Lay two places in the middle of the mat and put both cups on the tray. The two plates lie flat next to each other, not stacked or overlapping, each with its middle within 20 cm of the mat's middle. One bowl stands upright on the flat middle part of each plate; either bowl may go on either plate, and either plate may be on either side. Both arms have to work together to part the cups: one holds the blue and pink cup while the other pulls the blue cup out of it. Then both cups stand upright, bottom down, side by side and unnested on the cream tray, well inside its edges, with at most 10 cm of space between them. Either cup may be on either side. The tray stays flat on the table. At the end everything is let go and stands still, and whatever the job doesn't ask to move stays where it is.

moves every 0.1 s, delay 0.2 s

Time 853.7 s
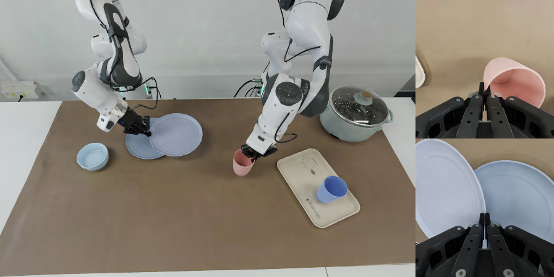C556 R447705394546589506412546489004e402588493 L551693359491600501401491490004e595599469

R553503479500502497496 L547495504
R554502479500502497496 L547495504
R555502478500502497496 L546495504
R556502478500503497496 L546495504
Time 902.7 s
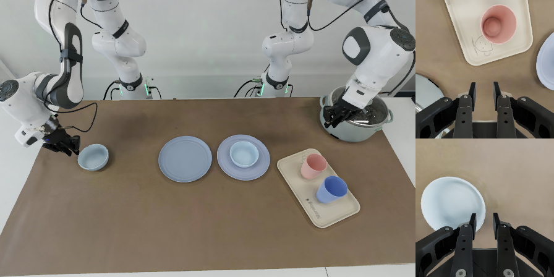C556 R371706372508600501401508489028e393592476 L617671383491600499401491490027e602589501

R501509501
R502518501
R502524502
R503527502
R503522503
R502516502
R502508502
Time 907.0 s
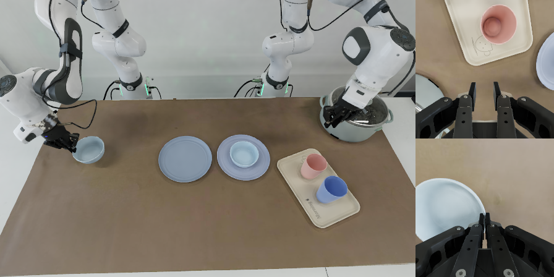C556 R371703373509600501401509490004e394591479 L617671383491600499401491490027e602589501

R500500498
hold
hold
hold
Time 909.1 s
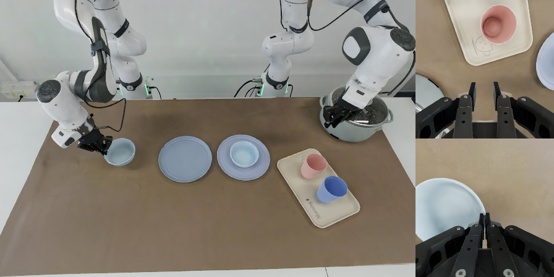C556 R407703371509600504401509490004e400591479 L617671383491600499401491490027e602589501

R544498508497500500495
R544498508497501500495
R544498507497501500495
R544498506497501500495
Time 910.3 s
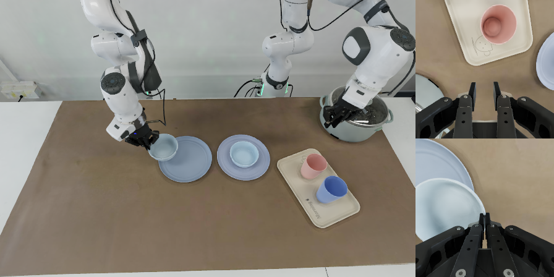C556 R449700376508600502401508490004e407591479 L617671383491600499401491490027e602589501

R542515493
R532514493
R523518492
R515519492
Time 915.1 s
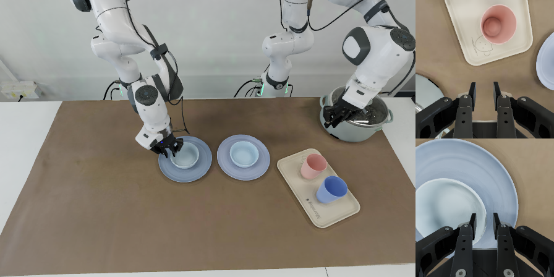C556 R466711375509600500401509490028e412594471 L617671383491600499401491490027e602589501

R489463518
R486466523
R484471528
R484473530
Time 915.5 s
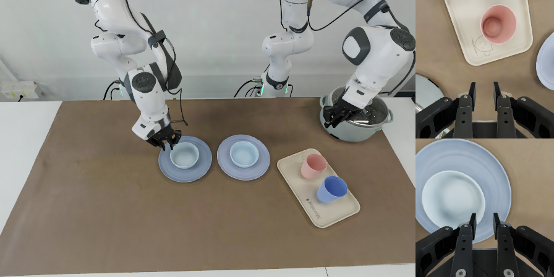C556 R463699379507600500401506490028e409591480 L617671383491600499401491490027e602589501

R484475532502500497500
R484475532502500497500
R484474532502499497500
R485474532501499497500
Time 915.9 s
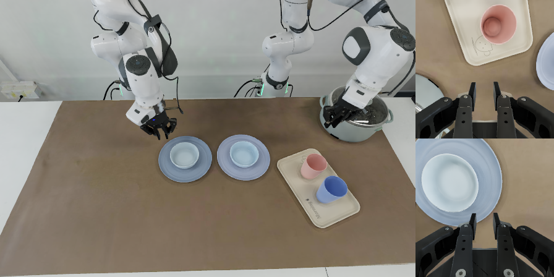C556 R459692386506600500401506491028e407589490 L617671383491600499401491490027e602589501

R490481523501499496500
R495489515501499496500
R498496507502498496500
R501500502502498496500
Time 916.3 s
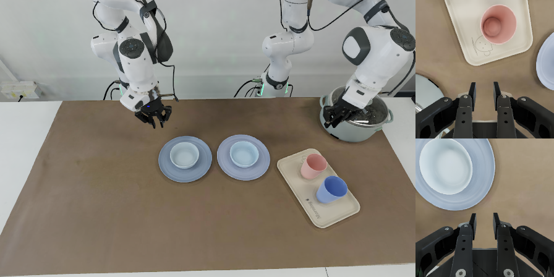C556 R455686394505600499401505491028e404587499 L617671383491600499401491490027e602589501

R502501500502498496500
R503500499502499496500
R502500498502499497500
R501500498
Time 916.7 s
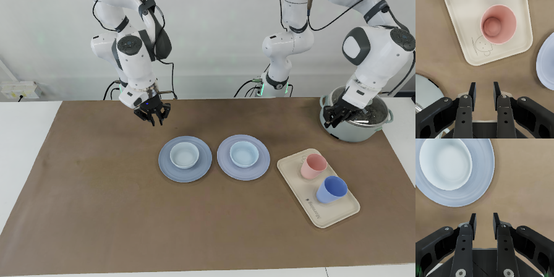C556 R455686395507600500401507490028e404587501 L617671383491600499401491490027e602589501

R502500498
R502500498
R502500498
R502500498
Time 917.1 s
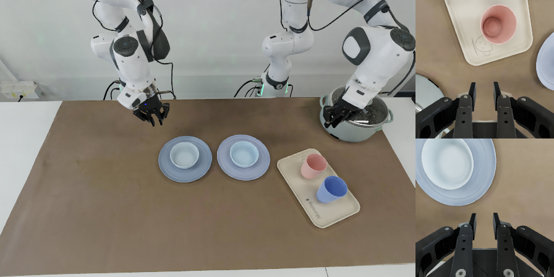C556 R455686395509600501401509490028e404587501 L617671383491600499401491490027e602589501

R502500498
R502499498
R502499498
R502500498
R502500498
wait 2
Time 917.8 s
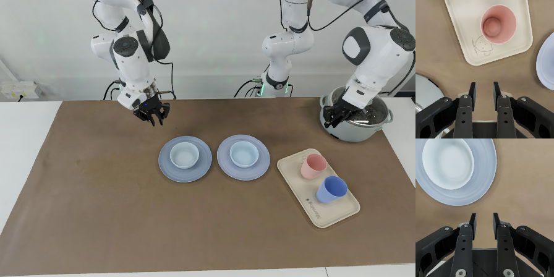C556 R455686394509600501401509490028e404587500 L617671383491600499401491490027e602589501

hold
hold
hold
hold
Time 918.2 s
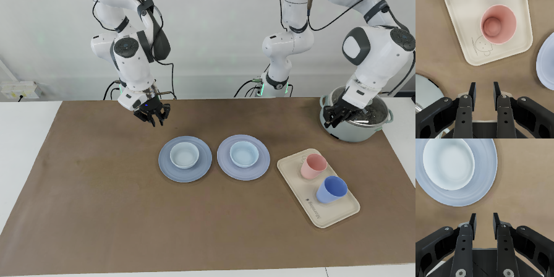C556 R456686394509600502401509490028e404587499 L617671383491600499401491490027e602589501

hold
hold
hold
hold
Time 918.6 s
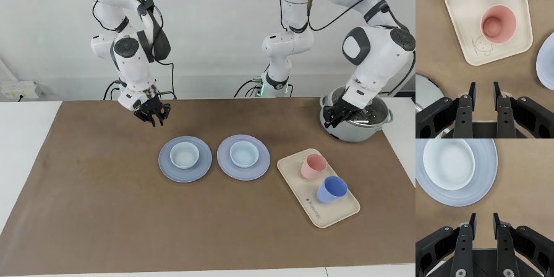C556 R456686394509600502401509490028e404587499 L617671383491600499401491490027e602589501

hold
hold
hold
hold
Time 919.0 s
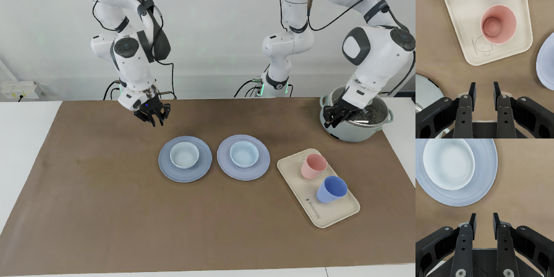C556 R456686394509600502401509490028e404587499 L617671383491600499401491490027e602589501

hold
hold
hold
hold
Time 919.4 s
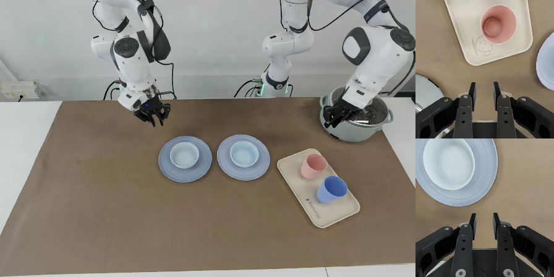C556 R456686394509600502401509490028e404587499 L617671383491600499401491490027e602589501

done
